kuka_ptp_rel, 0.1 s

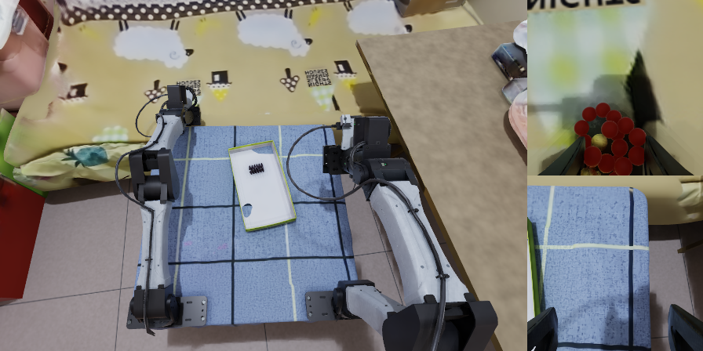R joints 0 74 62 -39 -1 -2, 353 -225 256, 63 2 -78, 4 -100 0, 71. L joints 0 165 140 -25 0 0, 679 236 22, 65 0 -76, 0 -100 0, 36. Camera -1 -6 865, 44 -3 -90, -4 -100 2

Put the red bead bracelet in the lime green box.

L: PTP_REL {A1 -0.32, A2 -4.47, A3 -4.49, A4 -0.45, A5 -0.25, A6 -0.29}
L: GRIP(31.2)
